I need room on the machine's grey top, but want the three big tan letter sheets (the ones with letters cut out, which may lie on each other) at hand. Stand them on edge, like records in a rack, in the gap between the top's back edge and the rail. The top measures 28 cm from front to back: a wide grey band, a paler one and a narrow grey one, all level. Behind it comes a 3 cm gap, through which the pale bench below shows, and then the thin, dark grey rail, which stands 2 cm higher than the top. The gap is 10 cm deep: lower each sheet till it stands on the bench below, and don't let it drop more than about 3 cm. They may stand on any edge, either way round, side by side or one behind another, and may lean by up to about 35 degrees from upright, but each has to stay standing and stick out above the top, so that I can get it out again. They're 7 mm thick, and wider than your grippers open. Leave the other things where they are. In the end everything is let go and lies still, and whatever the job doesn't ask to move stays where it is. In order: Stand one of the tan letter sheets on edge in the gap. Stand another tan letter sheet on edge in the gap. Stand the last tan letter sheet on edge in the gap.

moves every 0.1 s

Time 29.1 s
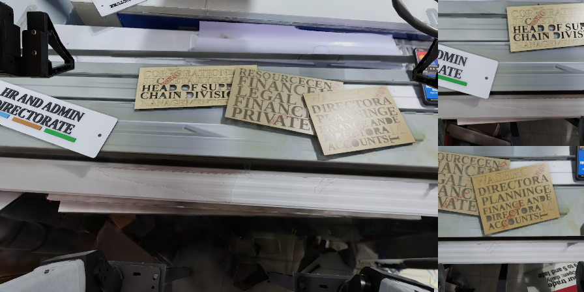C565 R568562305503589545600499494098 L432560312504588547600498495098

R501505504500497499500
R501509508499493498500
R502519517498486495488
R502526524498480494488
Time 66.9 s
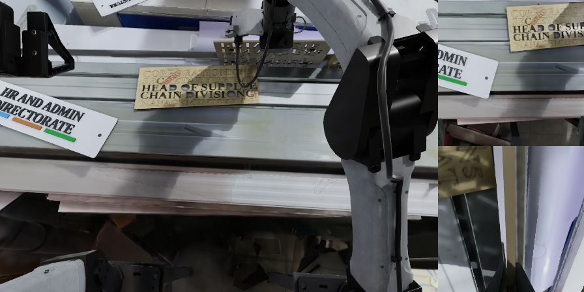C565 R525611369513592537507462592007 L432560312504588547600498495098

R494527507494496504494
R495529504493497504494
R496527503494497504494
R496523500494497504494
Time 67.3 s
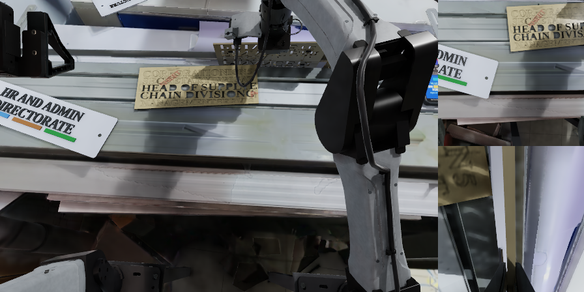C565 R525615372512593535506464593007 L432560312504588547600498495098

R496521499494497504494
R495521500494497504494
R495523500494497504494
R496525500494497504494
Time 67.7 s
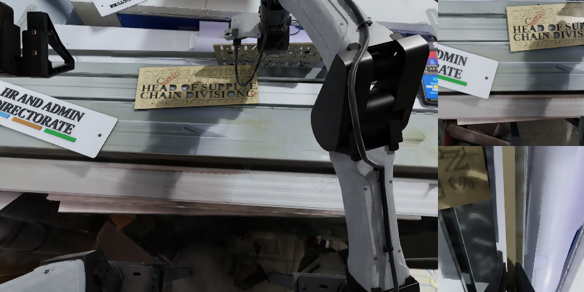C565 R525617373512593534506465593007 L432560312504588547600498495098

R497523499494497504494
R497520499495497504494
R496517497495497504494
R495516497495497504494
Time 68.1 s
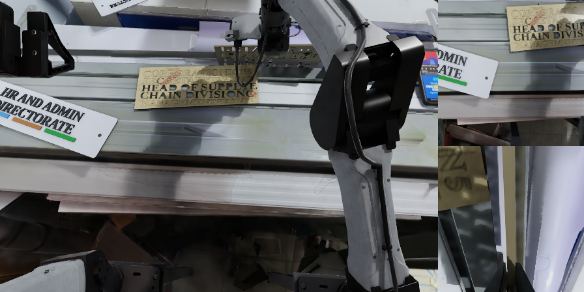C565 R525618374512593534507465594007 L432560312504588547600498495098

R495516497495497504494
R495516497495497504494
R496514496495497504494
R497509497497498503494
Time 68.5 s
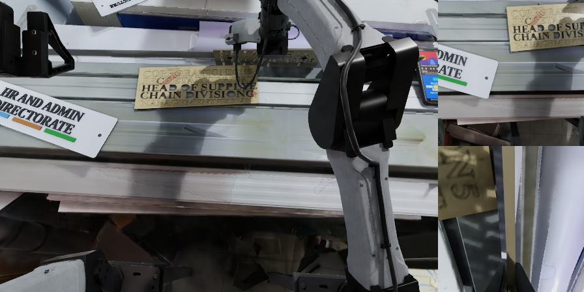C565 R525622373509595530506469595007 L432560312504588547600498495098

R498503498
R498501499
hold
hold
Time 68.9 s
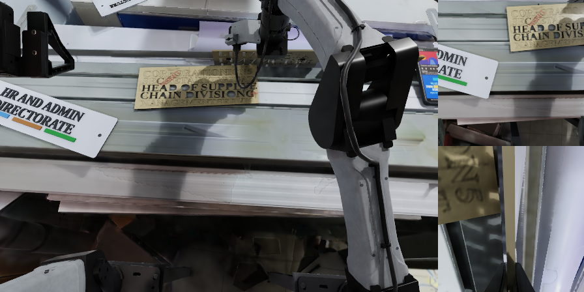C565 R524622373507595530506470595007 L432560312504588547600498495098

hold
hold
R501501499500500499526 L503505505500503501500
R501501499500500499526 L507510511501506502500
R501497497500500499518 L512519519501511503488
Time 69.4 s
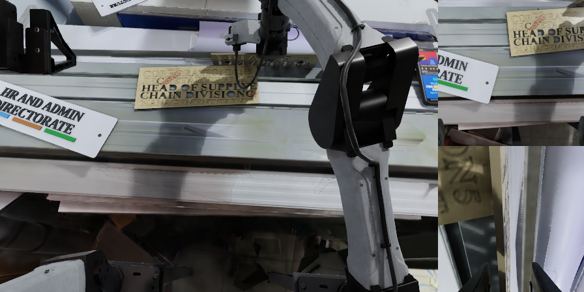C565 R524623373507595530506470595032 L433560314504587549600499493096

R501492495 L518527523499516504488
R500488496 L517528521498516504493
R500477494502500500500 L518530522498517505489
R499468491503500500500 L520530524499519505490
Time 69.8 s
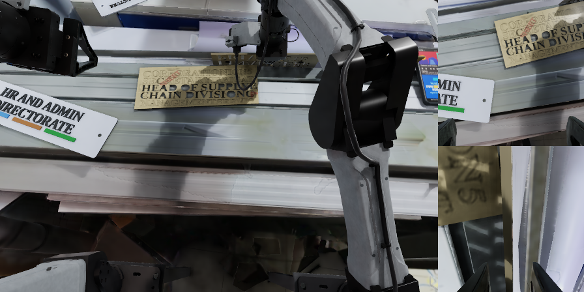C565 R524623372508596529506471596032 L437568323508587549597504478079

R499462490504500500500 L520528522499518505495
R499456490505500500500 L521530522498519505490
R499456489504500499500 L522530523499520505490
R499462489503500499500 L521529522499519504495
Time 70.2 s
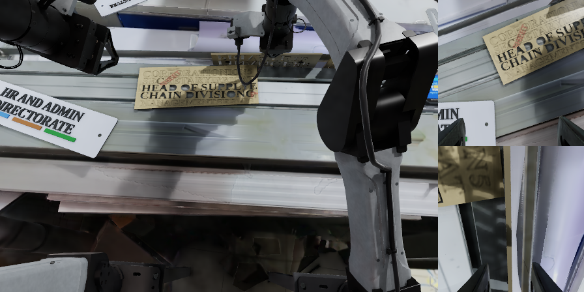C565 R525614369507595530506470595032 L443576332511587549592510462068

R497462488504500499500 L522531521499519504490
R496458488506500499500 L523531523499520504490
R495456486506500500500 L523529520499520504495
R497462476505500499500 L523531521499520504490
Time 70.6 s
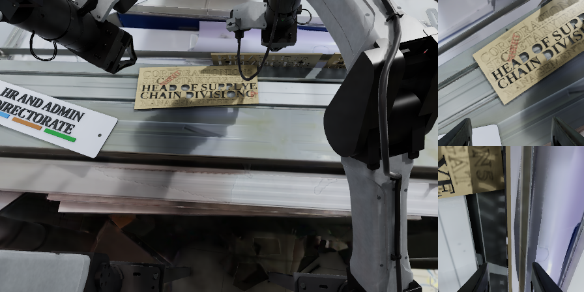C565 R525606366507594533505467594032 L448584341515587547583515447056

R499471468503501499500 L524530523500521504490
R500477468 L523529520499520504495
R509473472504501499500 L524529521499520504490
R520471474504501499500 L524525524501520504490
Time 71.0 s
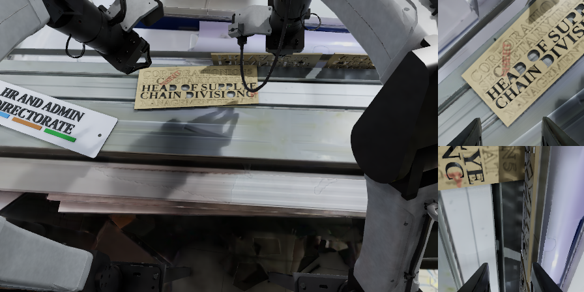C565 R526601356507594533505467594032 L453595348518589542572517433042

R525471477504501499500 L524520526502520503495
R531470480505501499508 L524516526503520503490
R536472482505501499508 L524514527504519502490
R538474480504500499500 L525515527504520502495
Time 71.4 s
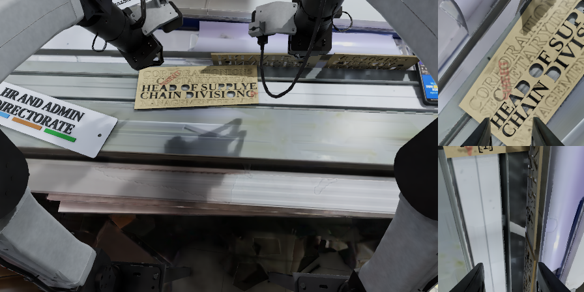C565 R534594350508593535506464593040 L458601355521589540560520423031

R527479486504499499500 L520511520503516501500
R525479485504498500500 L520512520503516502490
R526479483503498500500 L522512523504516502490
R532477480503498501500 L525516527504518502495
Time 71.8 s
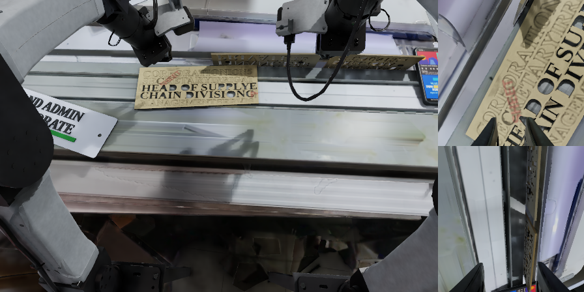C565 R546588345509592538507461592040 L463608363524590538546524415021

R524479484503498501500 L521514519502515501500
R523480483502497501508 L520514520502516501489
R524482480501497501508 L521513523503517501489
R531480477501498500500 L524517525503518502495
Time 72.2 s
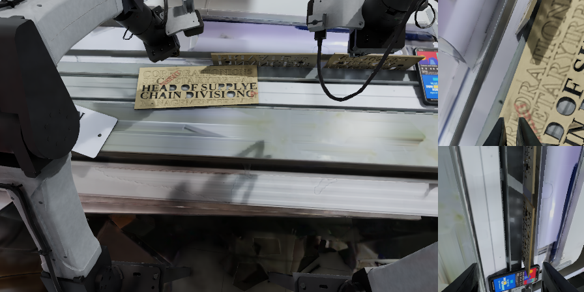C565 R556582341509591540507459591047 L467613371526590536534527410011

R522482481 L521516516501515501500
R516484483502497501500 L522519517501517502500
R514488484501497501500 L523519520502519502500
R514490484 L523520521503519502500
